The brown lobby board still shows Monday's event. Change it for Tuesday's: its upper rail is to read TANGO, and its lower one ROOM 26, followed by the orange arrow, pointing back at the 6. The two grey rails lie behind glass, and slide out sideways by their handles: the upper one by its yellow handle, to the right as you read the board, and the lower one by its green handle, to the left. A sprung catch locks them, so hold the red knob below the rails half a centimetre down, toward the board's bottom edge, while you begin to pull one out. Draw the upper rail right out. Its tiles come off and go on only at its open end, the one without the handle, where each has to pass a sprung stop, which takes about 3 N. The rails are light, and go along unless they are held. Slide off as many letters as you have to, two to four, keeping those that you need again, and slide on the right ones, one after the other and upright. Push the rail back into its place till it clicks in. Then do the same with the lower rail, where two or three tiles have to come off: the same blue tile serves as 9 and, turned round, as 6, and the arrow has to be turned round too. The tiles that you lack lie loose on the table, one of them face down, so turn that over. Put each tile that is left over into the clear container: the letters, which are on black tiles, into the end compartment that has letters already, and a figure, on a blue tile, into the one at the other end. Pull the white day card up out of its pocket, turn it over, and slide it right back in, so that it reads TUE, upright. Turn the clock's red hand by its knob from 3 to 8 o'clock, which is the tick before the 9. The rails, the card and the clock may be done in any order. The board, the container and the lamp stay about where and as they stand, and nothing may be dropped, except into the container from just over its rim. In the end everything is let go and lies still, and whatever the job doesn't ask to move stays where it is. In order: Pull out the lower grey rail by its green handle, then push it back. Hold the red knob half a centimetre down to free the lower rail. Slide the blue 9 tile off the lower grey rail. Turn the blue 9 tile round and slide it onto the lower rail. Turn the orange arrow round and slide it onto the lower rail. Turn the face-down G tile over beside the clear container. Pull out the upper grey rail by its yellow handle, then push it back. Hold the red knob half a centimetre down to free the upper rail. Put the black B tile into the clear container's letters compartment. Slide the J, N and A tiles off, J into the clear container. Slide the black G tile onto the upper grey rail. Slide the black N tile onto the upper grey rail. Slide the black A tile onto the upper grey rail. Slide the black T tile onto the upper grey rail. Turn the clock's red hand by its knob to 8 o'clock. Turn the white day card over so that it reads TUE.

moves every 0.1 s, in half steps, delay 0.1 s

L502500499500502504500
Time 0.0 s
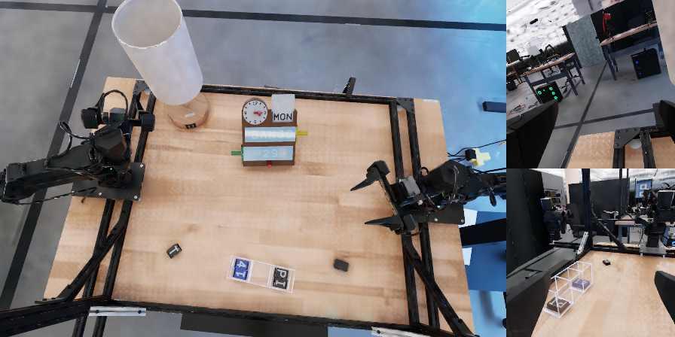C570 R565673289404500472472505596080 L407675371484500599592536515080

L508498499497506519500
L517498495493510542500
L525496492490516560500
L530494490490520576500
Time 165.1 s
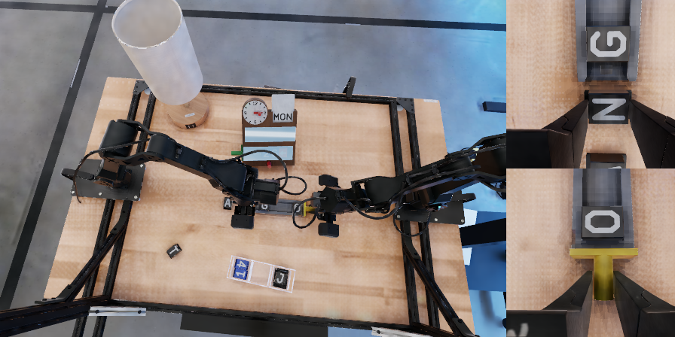C570 R547727299451587504509501600014 L501723306515599501491502400031

hold
L504504500
L510506502500498500490
L515504500
L520500501
L515500500
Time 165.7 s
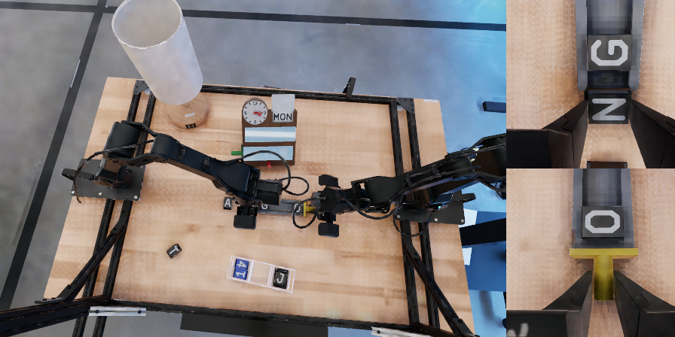C570 R547727299451587504509501600014 L503724306515599501492502400031

L513500499
L514500498
L515500500
L513500501
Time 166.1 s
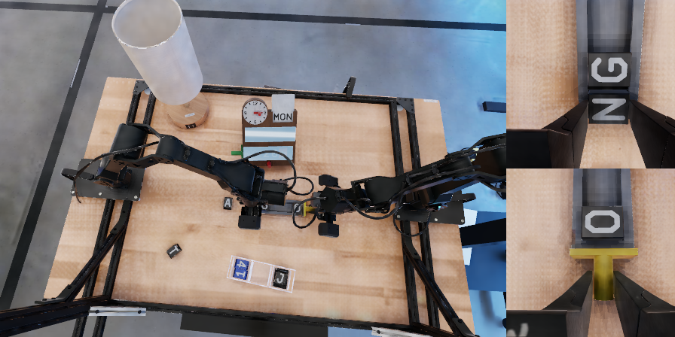C570 R547727299451587504509501600014 L506724305515599501492502400031

L513500499
L513500499
L511500500
L509502501
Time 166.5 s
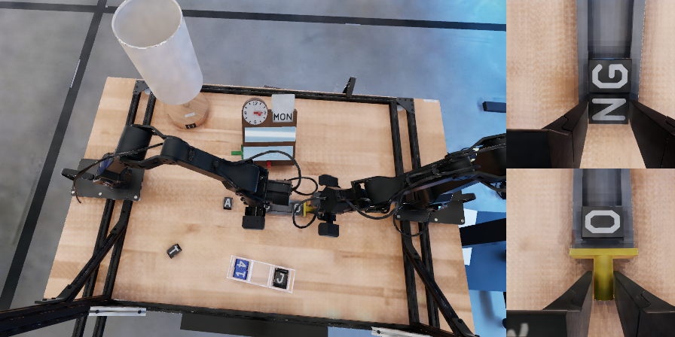C570 R547727299451587504509501600014 L508724305515599501492502400031

L506502500
L506500500
L506500500
L506500500
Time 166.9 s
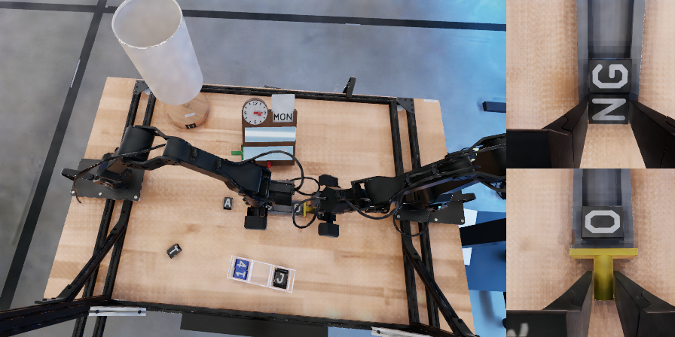C570 R547727299451587504509501600014 L510724305515599501492502400031

L504502500
L504502500
L504502500
L506500500
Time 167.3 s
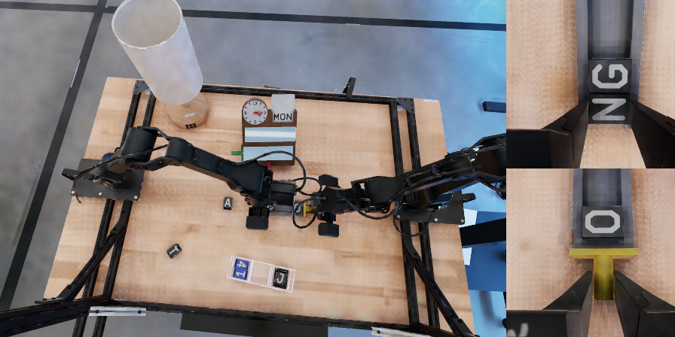C570 R547727299451587504509501600014 L511724305515599501492502400031

hold
L503502501
L504500500
L506500500
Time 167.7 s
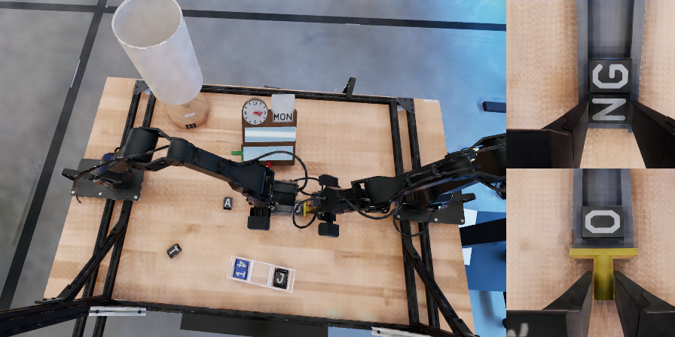C570 R547727299451587504509501600014 L512724305515599501492502400031

L504500500
L504500500
L504500500
hold
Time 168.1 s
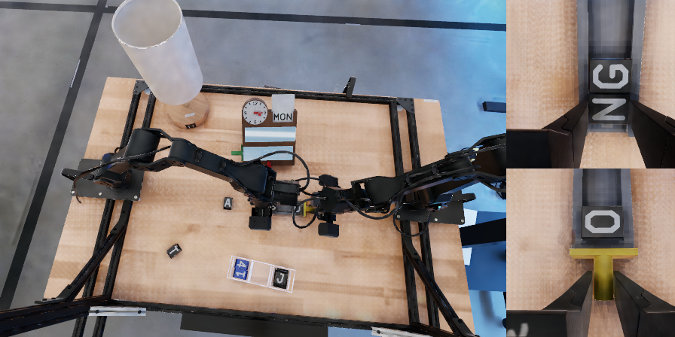C570 R547727299451587504509501600014 L513724305515599501492502400031

hold
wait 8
L499500498500500500515
L499500498500500500515
L500500500500500500513
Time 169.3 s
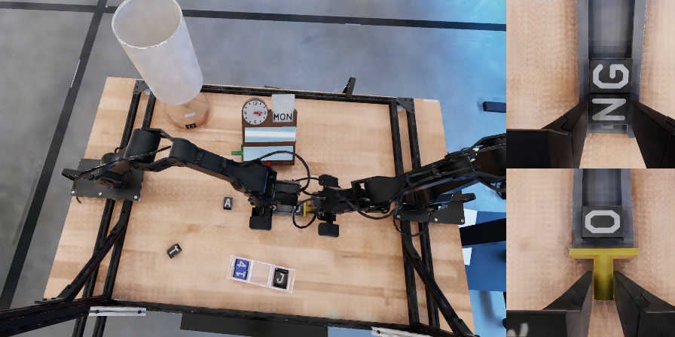C570 R547727299451587504509501600014 L513724305515599501492502400037

hold
hold
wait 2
L498488501
L494476500
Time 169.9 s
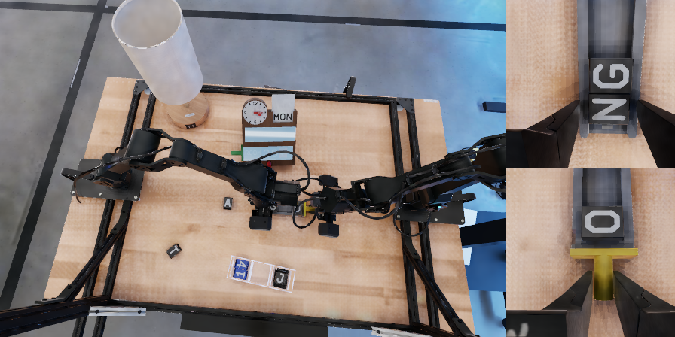C570 R547727299451587504509501600014 L513724305515599501492502400045

L492470501
L494478500
L498490501
hold
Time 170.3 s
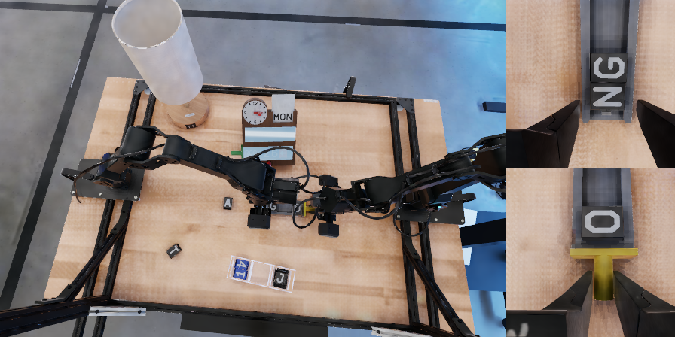C570 R547727299451587504509501600014 L512719305515599501492502400045

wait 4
L489500500499500503500
L457500500499500509500
L419500503501500513500
L392500506501500517500
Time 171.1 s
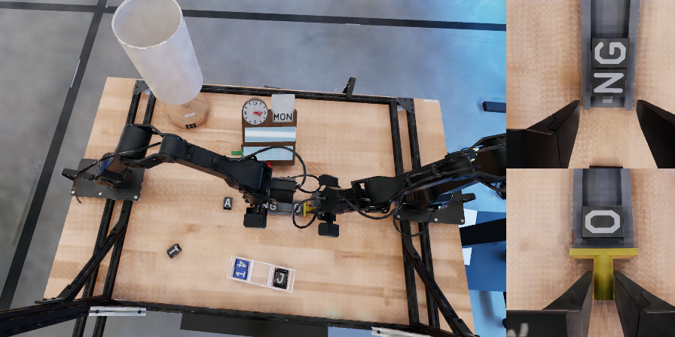C570 R547727299451587504509501600014 L506719306512599501492502400045

L386502508501502517500
L398504510502500514500
L431504507502500510500
L470502501
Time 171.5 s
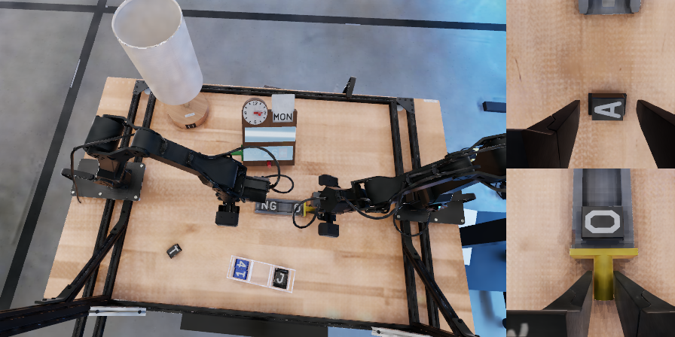C570 R547727299451587504509501600014 L485719307501600502491502400045

L496500500
hold
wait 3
L500514500
L499536498
